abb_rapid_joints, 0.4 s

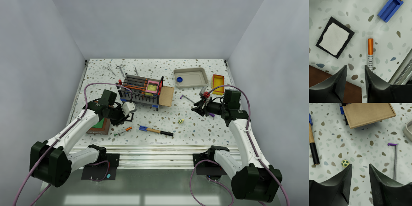R joints -6 55 40 -31 -55 -44, 249 -205 170, 48 76 -43, 86 -51 6, 30. L joints -18 67 43 -46 20 42, 204 199 86, 21 -42 -88, -90 -43 -1, 29. Camera -113 11 860, 49 0 -87, 0 -100 0
T_ROB_R: MoveAbsJ [-6.0,55.3,39.9,-31.0,-55.1,-43.9], vmax, fine, tool0;
T_ROB_R: g_MoveTo 29.6;
T_ROB_L: MoveAbsJ [-18.4,66.8,43.5,-45.5,20.2,42.0], vmax, fine, tool0;
T_ROB_L: g_MoveTo 28.7;

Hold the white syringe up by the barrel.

T_ROB_R: MoveAbsJ [-6.4,56.9,39.6,-34.3,-58.6,-46.8], vmax, fine, tool0;
T_ROB_R: g_MoveTo 30.3;
T_ROB_L: MoveAbsJ [-25.0,65.7,41.0,-49.4,12.0,35.3], vmax, fine, tool0;
T_ROB_L: g_MoveTo 27.8;
